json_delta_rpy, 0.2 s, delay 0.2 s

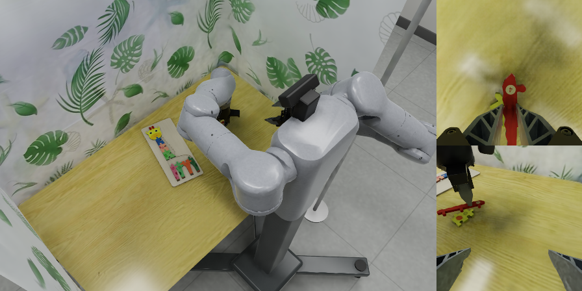R 296 -249 118, 77 28 -57, 34 -94 0, 78. L 414 -93 48, -2 -1 -100, -74 -67 2, 13. Camera -222 538 1245, 40 -39 -83, -69 -72 0

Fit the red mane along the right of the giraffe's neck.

{"left": {"position": {"x": 4.7, "y": 11.2, "z": 0.6}, "rotation": {"roll": -0.3, "pitch": 0.0, "yaw": -8.3}, "grip": 0.00}}
